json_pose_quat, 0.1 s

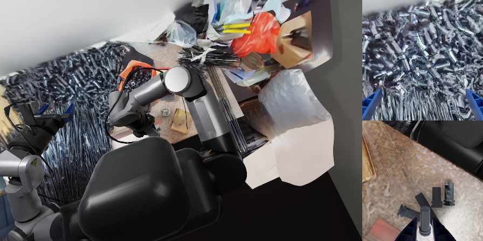R 224 2 50, -30 -18 -94, -52 86 0, 17. L 436 310 232, 77 -24 -59, -29 -96 0, 102. Camera 102 -119 875, 15 -5 -99, -35 -94 -1
{"right": {"position": [0.224, 0.002, 0.050], "rotation": [0.171, 0.263, -0.948, 0.048], "gripper": 0.017}, "left": {"position": [0.436, 0.310, 0.232], "rotation": [0.066, 0.881, -0.134, 0.449], "gripper": 0.102}}

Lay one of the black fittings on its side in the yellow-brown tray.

{"right": {"position": [0.216, -0.002, 0.032], "rotation": [0.172, 0.259, -0.949, 0.047], "gripper": 0.018}}
